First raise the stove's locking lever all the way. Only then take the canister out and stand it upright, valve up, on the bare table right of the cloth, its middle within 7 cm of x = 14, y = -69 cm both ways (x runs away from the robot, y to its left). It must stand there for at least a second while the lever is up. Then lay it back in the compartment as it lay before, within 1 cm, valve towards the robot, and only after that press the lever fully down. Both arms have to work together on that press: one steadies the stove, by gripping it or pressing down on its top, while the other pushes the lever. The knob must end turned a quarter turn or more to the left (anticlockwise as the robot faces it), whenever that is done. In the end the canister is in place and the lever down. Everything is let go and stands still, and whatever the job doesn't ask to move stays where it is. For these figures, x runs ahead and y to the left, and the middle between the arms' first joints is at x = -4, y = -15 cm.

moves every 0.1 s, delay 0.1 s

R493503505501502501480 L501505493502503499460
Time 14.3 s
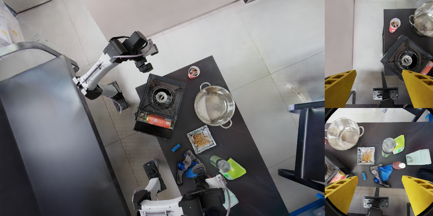C584 R556725187544587523544502410094 L481727339543588519540500408094

R486506510501503501480 L501509486504505499460
R469512524503508502490 L501518468510511497460
R455512533505513501500 L501522454515517495474
R445514538507518501500 L498528445518519495486
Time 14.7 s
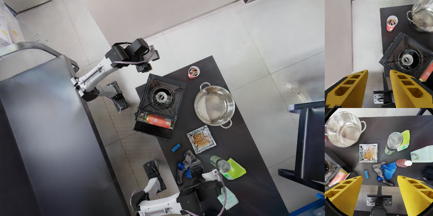C584 R547731196539589524544505411074 L483734330548586520528507404032

R445516536508523501500 L496531446519519495500
R447519535508527502500 L491534452518516496500
R449520535509530502500 L486534458518513496500
R451520536509532502500 L479531465517510495500
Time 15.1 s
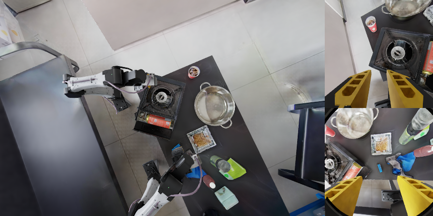C584 R524738212537590524536510407074 L481747308558580518499523403030

R453520536510533502500 L474529469516507494500
R454522538509533502500 L469527474514504493500
R452523539510532502500 L466525478512502491500
R451522540511531502500 L468525479510501489500
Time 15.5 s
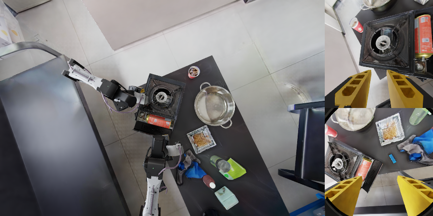C584 R504747226537591519515515402074 L468760294561577518478539411030

R450519543512530502500 L471522477507499486500
R451515546512523501500 L474521473504498484500
R451513549511515500500 L474523468501498484500
R461514543509508499500 L476524467496498485500
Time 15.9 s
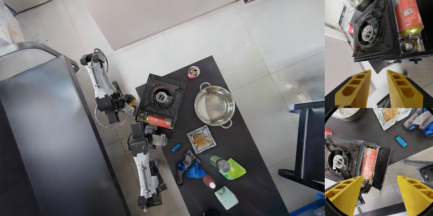C584 R486758239539591514496517402074 L456771284568570523468557424030

R470516538507503499500 L476526470495499488500
R485517528506502499500 L481526477495499491500
R495517522507502498500 L486525483496500495500
R503514513506503498500 L496520494496499497500
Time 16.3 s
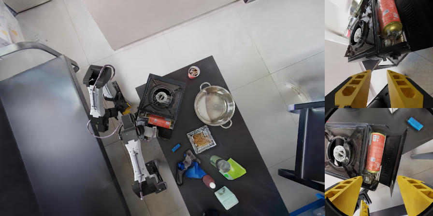C584 R478765250538591519493523403074 L449781275575563522471560426030

R509517504503503497500 L504515501498499498500
R510514501501502497500 L506509504
R509509501501502497500 L507505503
R508503502501502497500 L506502502
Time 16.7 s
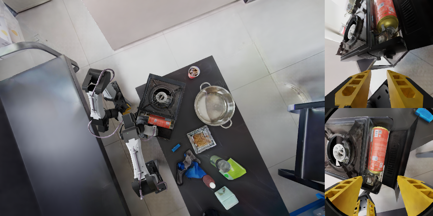C584 R479770251538590520491525404074 L449786276574564521472558423030

R507501502501501497500 L505499500
R506500501501501497500 L504498499501502498500
R506500501501501497500 L504497499501502498500
R506500501501501497500 L504497499
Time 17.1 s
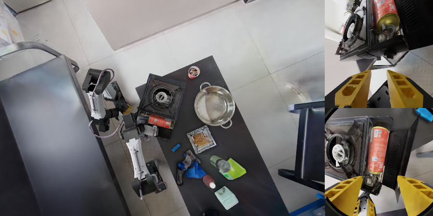C584 R479771251538590520491525404074 L449786276574564521472558424030

R506499502501501497500 L504497499
R506499501501501497500 L504497499
R506499502501501497500 L504497499
R506499502501501497500 L503498499
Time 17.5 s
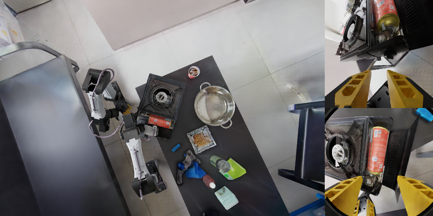C584 R479771251538590520491525404074 L449786276575563521472559424030

R506499502501501497500 L502499499
R506499502501501497500
R506499502501501497500
R505499501
